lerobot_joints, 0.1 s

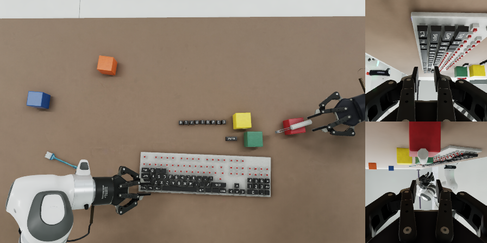R joints -18 33 -5 -96 50 74 37, 532 -389 109, -29 89 -35, -95 -30 0, 36. L joints -7 -15 -17 -156 -79 123 -47, 338 120 85, -5 -81 -58, 100 -5 -2, 28. Camera 457 4 867, 11 0 -99, -1 -100 0
{"right_j1.pos": -17.8, "right_j2.pos": 32.7, "right_j3.pos": -5.4, "right_j4.pos": -95.9, "right_j5.pos": 50.0, "right_j6.pos": 74.2, "right_j7.pos": 37.1, "right_grip.pos": 41, "left_j1.pos": -6.7, "left_j2.pos": -15.3, "left_j3.pos": -16.7, "left_j4.pos": -156.0, "left_j5.pos": -79.3, "left_j6.pos": 123.2, "left_j7.pos": -47.5, "left_grip.pos": 32}

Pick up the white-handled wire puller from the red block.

{"right_j1.pos": -18.1, "right_j2.pos": 32.6, "right_j3.pos": -5.4, "right_j4.pos": -96.8, "right_j5.pos": 51.6, "right_j6.pos": 75.1, "right_j7.pos": 37.4, "right_grip.pos": 41, "left_j1.pos": -7.2, "left_j2.pos": -15.2, "left_j3.pos": -17.1, "left_j4.pos": -156.2, "left_j5.pos": -80.9, "left_j6.pos": 124.2, "left_j7.pos": -46.3, "left_grip.pos": 32}
